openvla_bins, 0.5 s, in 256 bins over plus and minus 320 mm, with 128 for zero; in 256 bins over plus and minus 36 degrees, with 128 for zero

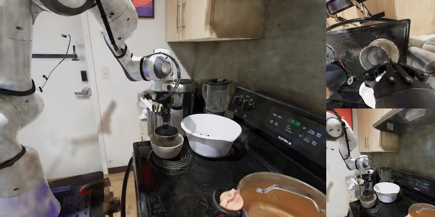R 10 85 824, 4 98 20, -11 -19 98, 3. Camera 492, 0 -94 -34

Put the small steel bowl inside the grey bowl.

128 142 133 128 128 128 0
